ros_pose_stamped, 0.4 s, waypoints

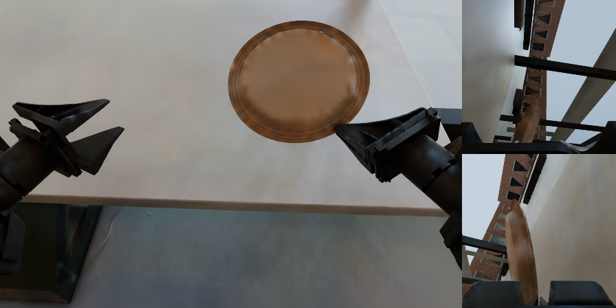R 406 -126 163, 89 42 -15, 3 -39 -92, 3. L 391 217 189, 88 -47 1, 6 15 99, 51. Camera 61 36 533, 62 1 -78, 3 -100 1
right_pose: {position: {x: 0.4062, y: -0.1263, z: 0.1633}, orientation: {x: -0.704, y: 0.281, z: -0.444, w: 0.478}}
right_gripper: {position: 0.0026}
left_pose: {position: {x: 0.3913, y: 0.2168, z: 0.1893}, orientation: {x: 0.569, y: 0.410, z: 0.316, w: 0.638}}
left_gripper: {position: 0.0506}

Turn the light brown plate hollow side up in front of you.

right_pose: {position: {x: 0.4082, y: -0.1263, z: 0.1653}, orientation: {x: -0.721, y: 0.219, z: -0.486, w: 0.442}}
right_gripper: {position: 0.0000}
left_pose: {position: {x: 0.3909, y: 0.2164, z: 0.1890}, orientation: {x: 0.572, y: 0.409, z: 0.318, w: 0.636}}
left_gripper: {position: 0.0504}
